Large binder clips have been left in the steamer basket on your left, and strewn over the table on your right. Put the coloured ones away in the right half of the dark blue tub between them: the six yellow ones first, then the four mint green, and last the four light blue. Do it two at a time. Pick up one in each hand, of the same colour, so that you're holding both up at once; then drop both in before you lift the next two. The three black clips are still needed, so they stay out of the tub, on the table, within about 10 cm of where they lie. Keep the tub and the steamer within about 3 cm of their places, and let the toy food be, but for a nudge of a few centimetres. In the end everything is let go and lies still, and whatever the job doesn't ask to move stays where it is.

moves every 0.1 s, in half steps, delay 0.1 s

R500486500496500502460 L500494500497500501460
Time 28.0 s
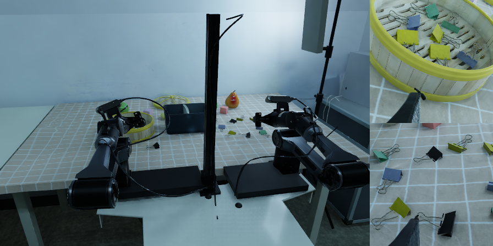C525 R580615507481539590598508517098 L441611488499537593593466514099

R499474502492502504460 L500488500496500499460
R498448506486504507469 L498470503490500501467
R497428512482506510488 L497456508484498499486
R496418521477508513500 L494446513479498498495
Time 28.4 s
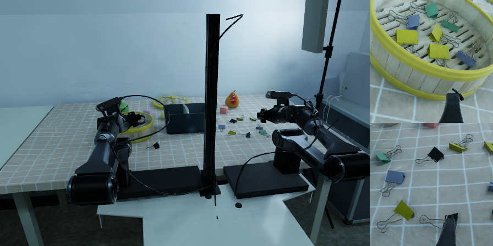C525 R579611508481543588598511516054 L441609488499541591593467515053

R494420527474510514500 L493446517477498499500
R492426538471510515500 L489450524474496500500
R490432544471512515500 L487454530471496500500
R489440553470514514500 L486460536471496500500
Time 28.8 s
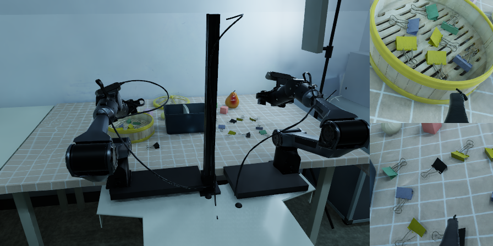C525 R578597513482554582597521508052 L441600491499552585593469520050

R488446559468514512500 L485464541469496499500
R491456566467516510500 L482472546468496498500
R489464572467514510500 L481478547467494500500
R488478576467516510500 L480488552467496500500
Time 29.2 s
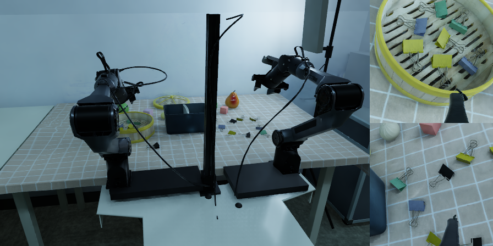C525 R576588523483567573596529496052 L438593498497566575592472528050

R487488578467516507500 L480494552465496499500
R486500577467518507500 L479504553466496497500
R486506577467518507500 L478510552466494497500
R488518576468518505500 L477518550468494498500
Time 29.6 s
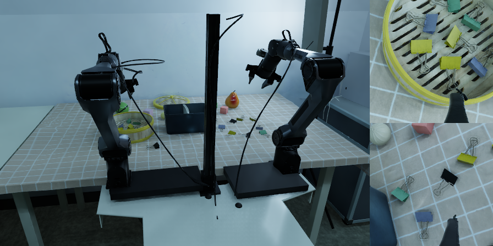C525 R573587537486579560593531481052 L435592507497579561591477534050

R489524574469516504500 L477524547468496498500
R490534570469518504500 L476530544468494498500
R489540567468518501500 L477532542468494498500
R491548561468518501500 L476538540468494498500
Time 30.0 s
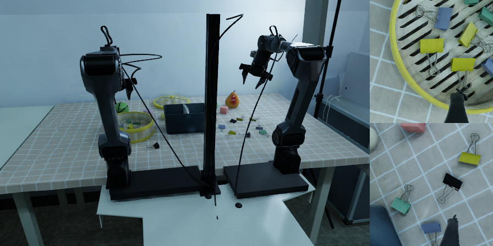C525 R570592550488588546590529467052 L432596516497589545590483540050

R493552558469518499500 L476542537468494498500
R495558554472516499500 L477544531469496499500
R496560550472516499500 L477544528471496497500
R498564544472516496500 L479548522471496497500
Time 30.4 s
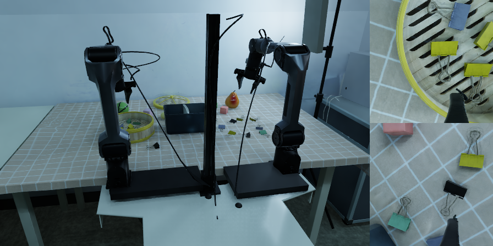C525 R568602561492595531586523454052 L429603522497596529589489544050

R498568539472518496500 L480552520471494497500
R499568531474516495500 L482552517472496499500
R501562524477514495500 L484548513475496498500
R502548516482510495500 L487536508481496500500
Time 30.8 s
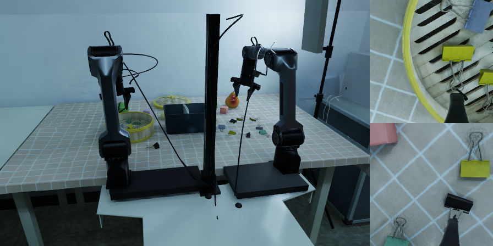C525 R567616568495599516581513443052 L426613527498599512588496547050

R504538512486508496500 L491528503487496498500
R506532506488506497500 L493522500488498500500
R504526505491504496500 L494518498491498499500
R505522503491504496500 L494516498493498500500
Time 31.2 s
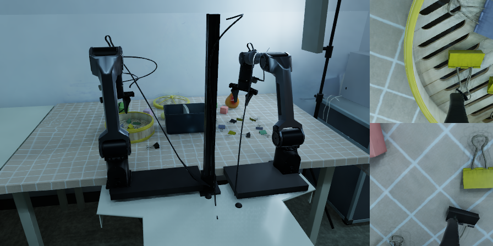C525 R566622570497599510579509439052 L425616528499600507588498548050

R503516502493502496500 L496512499493498500500
R506512502493502496500 L496510499
R506512502495502497500 L496510499
R506512499495500497500 L496510499
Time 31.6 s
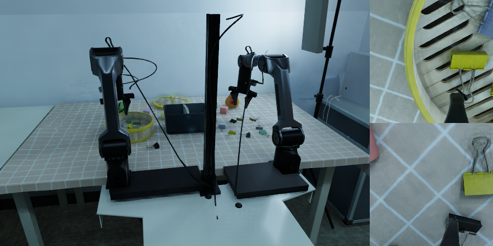C525 R566625571497600506578506438052 L425618528499600505588498548050

R506514499495500497500 L496512499496500499500
R504508501 L497510498
R504504501 L497508498
R504498501 L497504498
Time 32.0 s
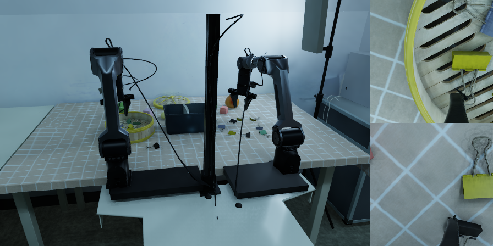C525 R566628571498600504578504438052 L425619528499600503588499548050

R504496501 L497504498
R504496501 L497504498
R506496502 L497504498
R506496499 L497502498
R504498498
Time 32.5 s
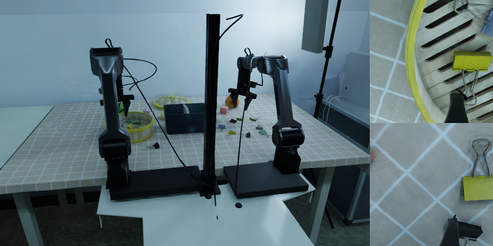C525 R567628571498600504578504438052 L425620528500600503587499549050

hold
hold
hold
hold
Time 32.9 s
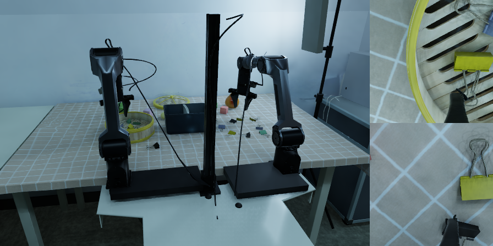C525 R567627571499600504578503438052 L425620528500600503587499549050

R499508502498498499500 L499510502497500501500
R501518503496496499500 L498518503
R501538506494492498500 L495540504493502500500
R503556507491490499500 L494556506491504499500
R500564507491488499500 L494566506493504500500
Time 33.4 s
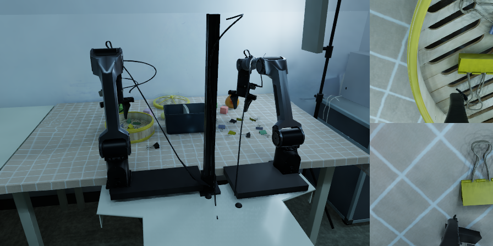C525 R567631571500600501579501439052 L424624527500600499587501548050

R502566508496490499500 L493570507496504499500
R502554508500494500500 L495560504
R501544510 L497550501
R501528506 L500530500
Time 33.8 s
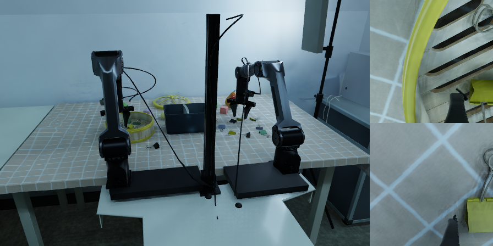C525 R567641571501600496582497443052 L423634528500600495588502547050

R502518504 L501516503
R501510503 L502508501
R501508503 L500506500
R502508501 L500506500
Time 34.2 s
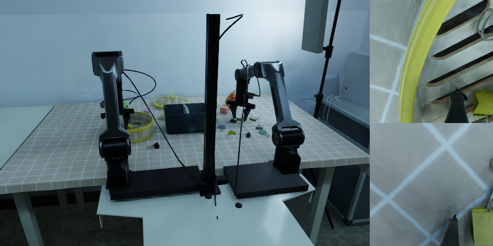C525 R567643571501600496582497443052 L423636528500600495588502547050

R502508501 L500506500
R502506501 L501506498
R502504501 L501504498
R502502501500500500471 L500502500500500500474
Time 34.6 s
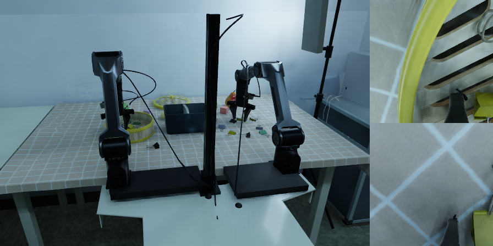C525 R567644571500600497582498443052 L423637528500600495588502547050

R502502501500500500471 L500502500500500500474
R500490500500500500485 L500488500500500500487
R500478500500500500492 L500474500500500500492
R496458499501508503492 L506454502501504498492
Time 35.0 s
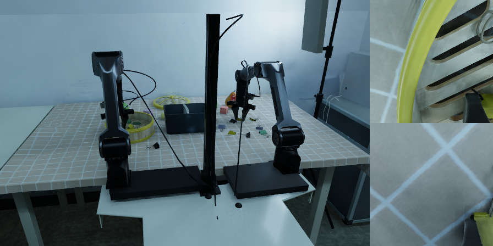C525 R567644571500600497582498443032 L423637528500600496588502547032

R490436501504514505492 L513434506504508498492
R483422496506524509490 L528426511508518498490
R477418492508530513490 L543428514509528497490
R472420489507534514490 L557434516512534496490
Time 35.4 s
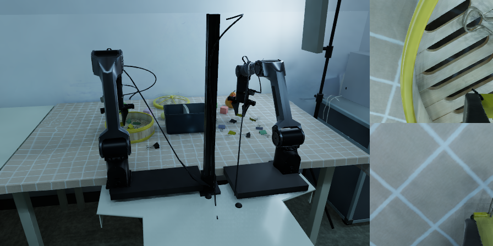C525 R567637572499600500578501438032 L424629529500600498591501541032

R470422487506536516490 L563436517513538494490
R469424485503536517490 L564438518513538494490
R468424486505536518490 L566438517513538494490
R473442490504524512490 L547454512511526495490
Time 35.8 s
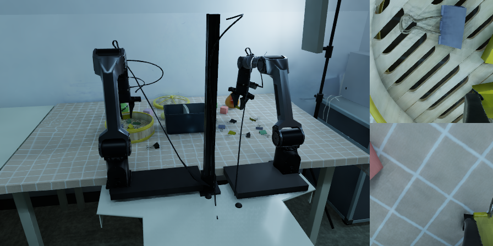C525 R564626571493600505564509424032 L433621532501600504598498522031

R479464491502514508490 L528468504506514494490
R486478493499504504490 L515480503502504497490
R487484494 L511482502
R489484495 L511484502
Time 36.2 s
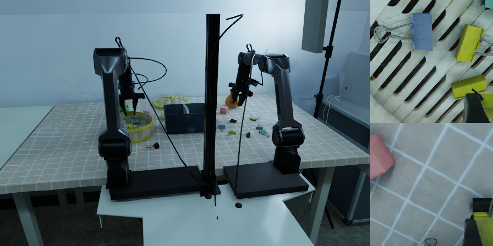C525 R562622571490599507557512419032 L436618533503600506599496513031

R489484495 L509484501
R490488493 L509488501
R493490496 L506490502
R497494498 L504496501
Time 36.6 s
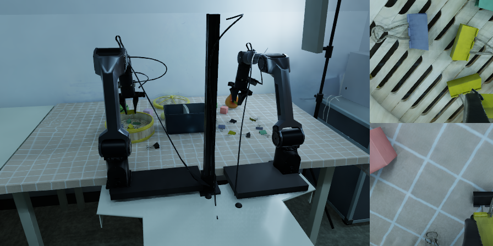C525 R561621571489599507558512419032 L437617533504600507599496513031

hold
hold
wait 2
R500500500500498500490 L511496502503506499490
R500500500500494500490 L523492505507512500490
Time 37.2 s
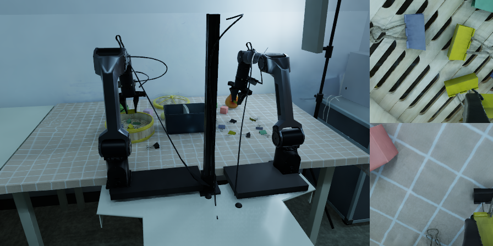C525 R561620570489599507557512419032 L438616533504600507599495513031

R500500500503486499490 L544482512511526498490
R502500501504480498490 L561478516513536499490
R502500501504474498490 L571476520513542499490
R502504501502470497490 L575472525514544497490
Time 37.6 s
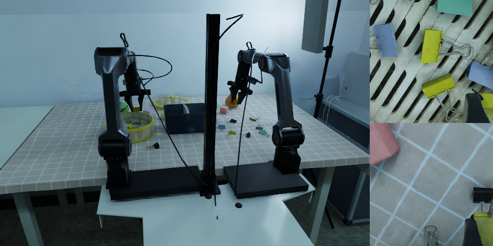C525 R561620570489599507563513423032 L445613534506599510600494498031

R502504501502468497490 L575474528514544497490
R502504501504468498490 L575476525513544499490
R502504501504468498490 L577486522512546500490
R502506501505468496490 L577494522512546500490
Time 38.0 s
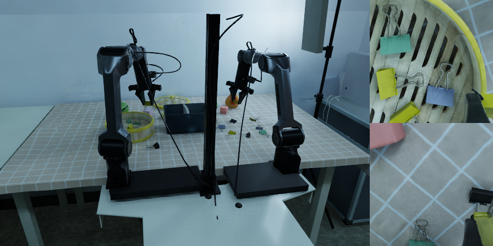C525 R561619570489599507575513435032 L458608538511598517596494473031

R503506499503468495490 L578500523509546501490
R503506499503468495490 L579502525509546501490
R503506499502468497490 L581506527511546502490
R503506499502466497490 L580508524511546502490
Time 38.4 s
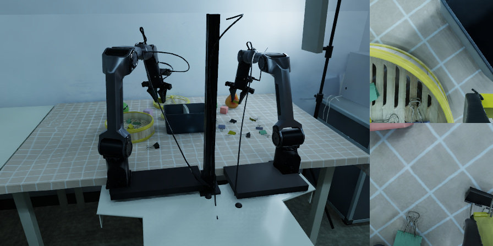C525 R561619570489599507586513451031 L473606541516597519584496446031

R503506499502466497490 L579510525511546502490
R504506501505468496490 L580508528512546500490
R504506501505468496490 L581508529513546502490
R504506501503468495490 L582508528515544503490
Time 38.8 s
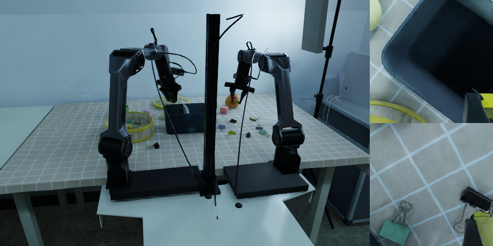C525 R561619570489599507593513465031 L485607544520596519569500428031

R504506501502468497490 L582508528515544503490
R504506501502468497490 L582508528516544501490
R503504502505468496490 L581508529518544502490
R503506502505468496490 L581508527518544502490
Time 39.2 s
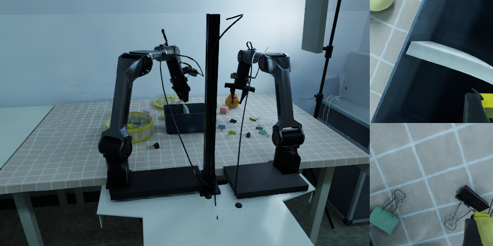C525 R561619570489599507598512482031 L499607547524595521549507413031

R503506502505468496490 L580516528517542504490
R504506501502468497490 L577524529517542504490
R504506501502468497490 L557550523511530502490
R504506501502468497490 L540570519505520503490
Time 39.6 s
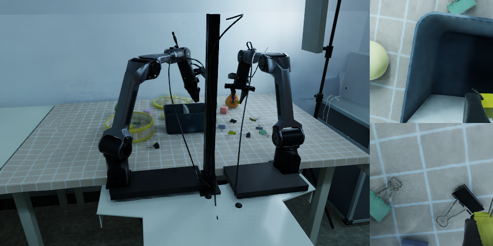C525 R561619569489599507599511499031 L511609551528593522527515405031

R503506502505468496490 L522584517501508503490
R503504502505468496490 L515592514498504503490
R503506502504468498490 L511586509497502505490
R504506501502468497490 L509578508495502504490
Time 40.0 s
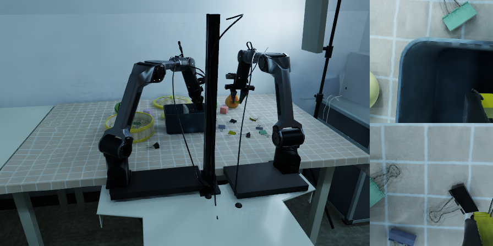C525 R561619569489599507598509517031 L515620552527594521521515403031

R504506501502468497490 L506556506496500502514
R502506501504468498490 L501538506499500502513
R503504502505468496490 L498504503502500501508
R503506502505468496490 L497480501
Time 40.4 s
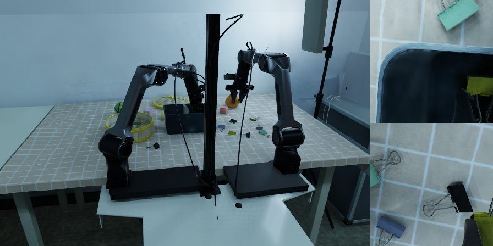C525 R561619569490599507594508534031 L516628553526595519520513403043

R504506501502470497490 L491454496501498498500
R504506501502472497490 L483430493501496498500
R504506501502478497490 L461430486498482499500
R503506502501484498490 L443442482494468498500
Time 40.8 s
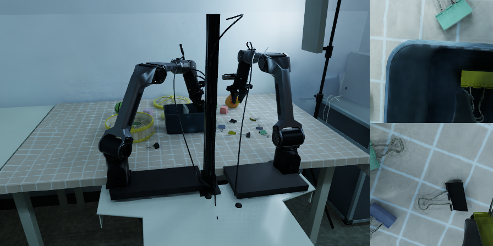C525 R561619569490599507587506549031 L515620551527594519521513403043

R494500498504484498490 L425470479488458500500
R484496495504484498490 L416494478484452502500
R463486488506474494490 L414506477483450503500
R447480479508464491490 L414508477485450505500
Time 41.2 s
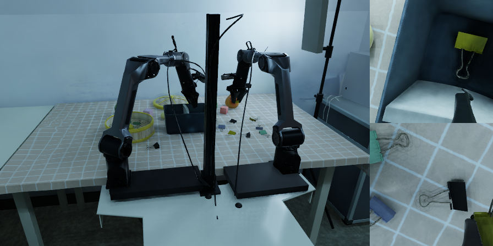C525 R559619569489599508583505556031 L506613547524595519541508409043

R435478474511458490490 L414506477486450503500
R434478476512456489490 L416506478489450502500
R434484476512456489490 L416506478489450502500
R435490474510454488490 L417506481491450503500
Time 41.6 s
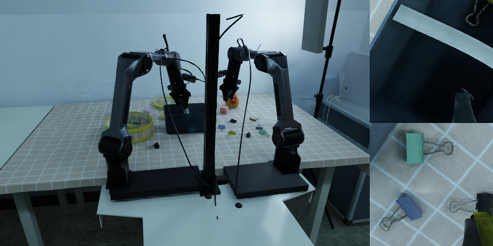C525 R547615565491599511568498573031 L493613543518597516564501424043

R434492476512454486490 L418504482492448502500
R433496478512454486490 L418506482493448503500
R432496479512454486490 L418506482493448503500
R432500479512454486490 L418508482493450503500
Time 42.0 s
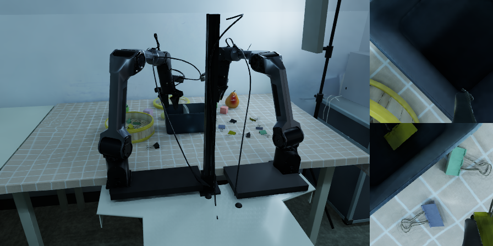C525 R535613560494599514547490588031 L481613538514598515583497445043

R432506479510454485490 L418508482495450504500
R432512479510456485490 L418510480495450504500
R437530483508458484490 L418510480497448505500
R441544488508462484490 L417510481497448505500
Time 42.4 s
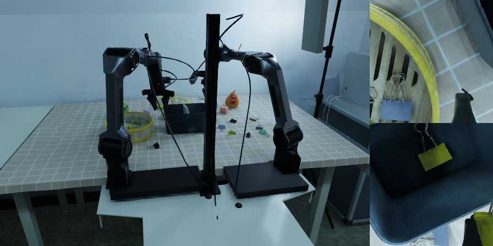C525 R523612555495598519523483596031 L469614534508599513595496470043

R462566496504474486490 L418510482497448505500
R477578509505484492490 L418510482497450505500
R490580515503492495490 L418510480498450506500
R498578518502496497490 L416510478498450506500
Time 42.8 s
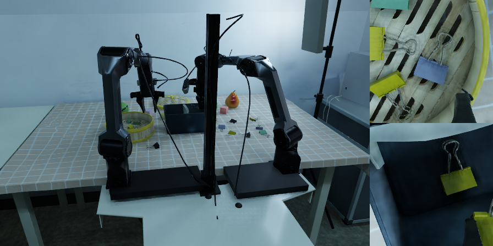C525 R517621552498598520508480598032 L457614530503599512600497498043

R500556514501496498514 L416512478501448506500
R501538513503498499511 L418514480501448506500
R503506509503498499507 L423524483501454506500
R503484507 L429532484501458506500
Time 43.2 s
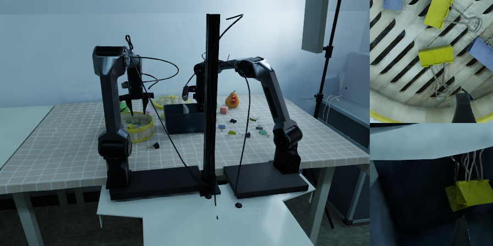C525 R516627553499598520507480598042 L445616526498599510596499527043

R506458502 L451538494501472506500
R508432498503496499500 L470536502502486504500
R527430484499484494500 L482526505502496504500
R543438475496472492500 L488520504
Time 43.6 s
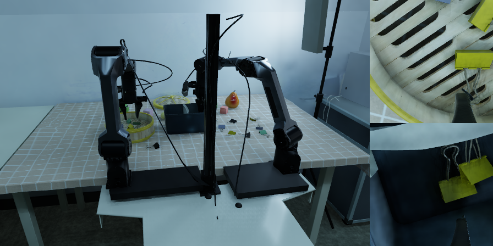C525 R516620553498598521506479598042 L439620524495599511591500541043

R557464468492462490500 L489516502
R566486465489456488500 L488514500
R571504461487454487507 L488514500
R572510459486452488507 L488514500
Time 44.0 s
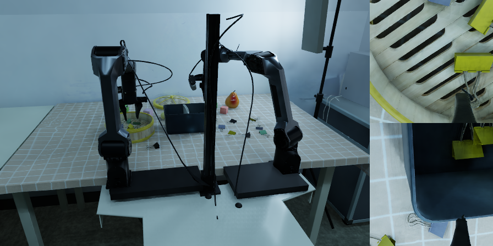C525 R525612548499598517485483597044 L438620525495599511591500541043

R571512461487452491500 L490512501
R571514461487452491500 L494506501
R568522461487452491500
R568530461486452493500
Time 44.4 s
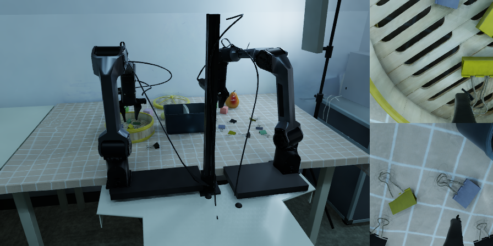C525 R537613541500600510459491591049 L437622525494599510591501541043

R565540463487454494500
R556544470489460498500
R539538480494470498500
R527538489497478501500
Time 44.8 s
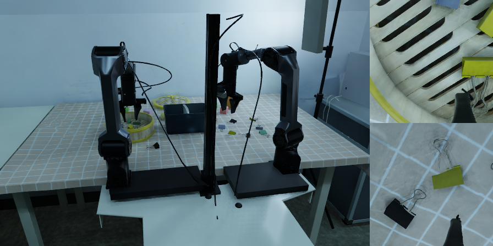C525 R548619534503600501436501577049 L437622525494599510591501541043

R519538493499484502500
R515536495499488502500
R513532499499492502500
R510526499499494502500
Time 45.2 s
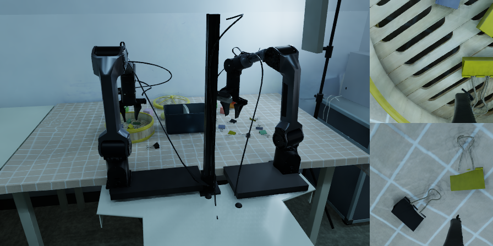C525 R550623533503600500431502572049 L437622525494599510591501541043

R509522501
R506522502500496500500
R504524501
R503528502
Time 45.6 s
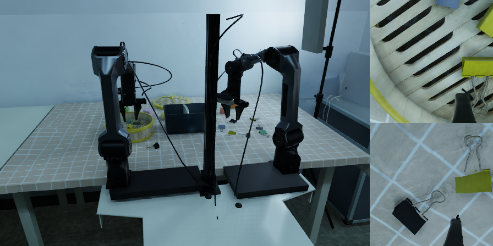C525 R551625532502600500430502571049 L437622525494599510591501541043

R503526502
R503522502
R503518502
R503518502
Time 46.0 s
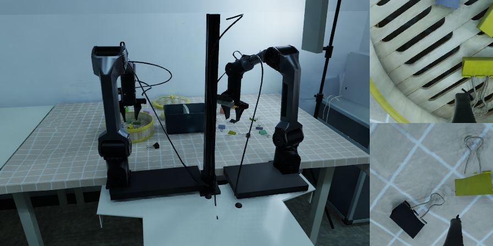C525 R551627532502600500429501571049 L437622525494599510591501541043

R504516501
R504516501
R504514501
R502508501
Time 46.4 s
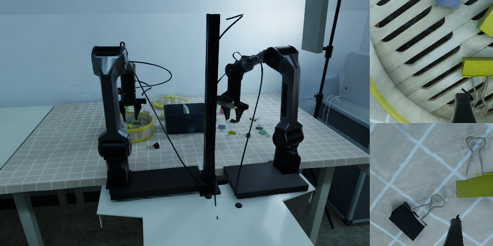C525 R551628532502600500429502570049 L437622525494599510591501541043

R502504501
hold
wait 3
R498508499500502500500 L499508502497500498500
R497516498500504500500 L498516503495500497500
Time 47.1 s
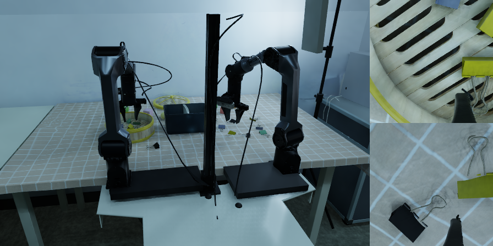C525 R552629532502600500429502570049 L437622525494599510591501541043

R493534493500508500500 L497532508488502492500
R489548491501512498500 L498546511485504490500
R489558491501512498500 L501554510485504490500
R489560495501510498500 L503556507489504491500
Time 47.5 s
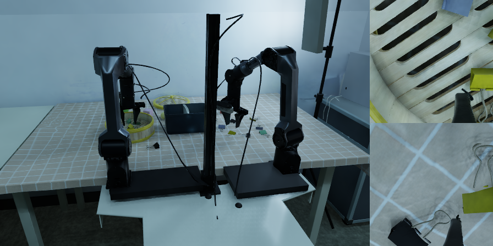C525 R551635531503600499432503573049 L435628526496600503591502541043

R494550498503506499500 L506546506494502494500
R497540501 L506536506
R497522501 L505522503
R496510502 L506512499
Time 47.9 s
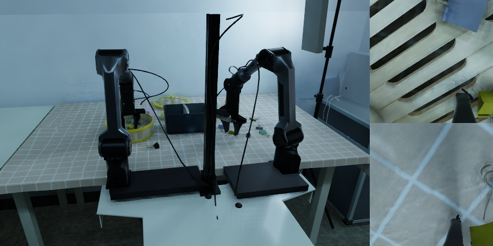C525 R551643530503600499435502576049 L435636527498600500592502540043

R496502502 L507506497
L507504497
L507504497
L507504497
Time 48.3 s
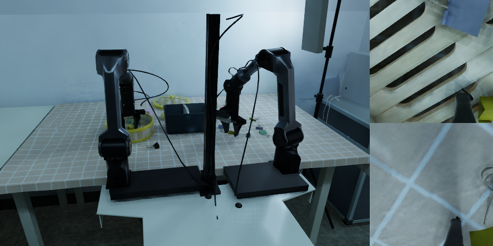C525 R551644531503600500435502576049 L435636527498600500592502540043

L505504496
R497500501 L504502498
R497500501500500500474 L501502498500500500480
R498502499499500502474 L500500500500500500480
